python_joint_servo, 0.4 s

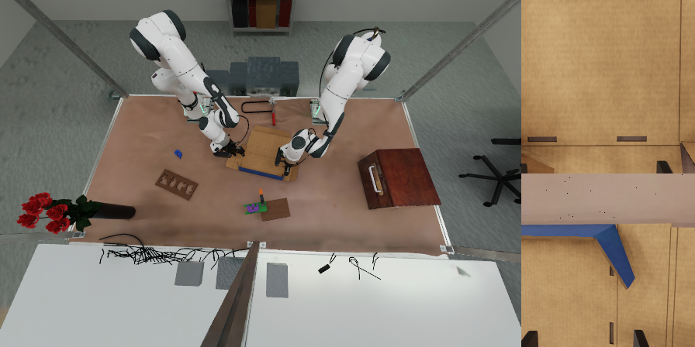R joints 45 17 2 -136 64 167 -2, 402 -134 85, 9 40 -91, -22 -89 -41, 70. L joints -22 28 -11 -122 11 151 62, 478 197 43, 0 -5 -100, -97 22 -1, 88. Camera 854 35 1063, -31 -2 -95, -2 100 -1
right.servo_j([0.779, 0.300, 0.027, -2.367, 1.121, 2.910, -0.033])
right.gripper.move(0.070)
left.servo_j([-0.383, 0.496, -0.191, -2.128, 0.190, 2.634, 1.080])
left.gripper.move(0.088)

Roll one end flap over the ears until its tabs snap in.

right.servo_j([0.698, 0.266, 0.051, -2.466, 1.363, 2.915, -0.338])
left.servo_j([-0.388, 0.492, -0.199, -2.141, 0.175, 2.628, 1.062])
